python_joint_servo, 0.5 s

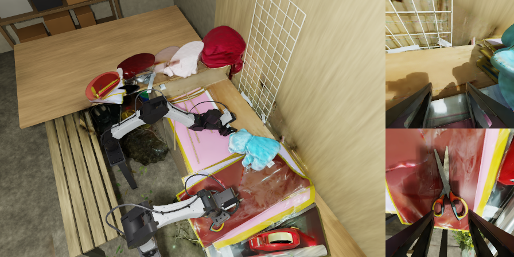R joints -2 89 62 -46 -2 -8, 333 -289 107, 30 1 -95, 10 -100 2, 61. L joints -16 146 100 20 -6 -4, 648 106 43, 89 -16 -43, -17 -99 1, 63. Camera 107 -501 1195, 24 50 -83, 90 -43 0
right.servo_j([-0.044, 1.558, 1.089, -0.803, -0.028, -0.138])
right.gripper.move(0.061)
left.servo_j([-0.283, 2.545, 1.751, 0.348, -0.099, -0.061])
left.gripper.move(0.063)

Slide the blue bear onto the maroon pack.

right.servo_j([-0.063, 1.532, 1.080, -0.881, -0.056, -0.209])
left.servo_j([-0.286, 2.556, 1.799, 0.420, -0.163, -0.131])
left.gripper.move(0.064)
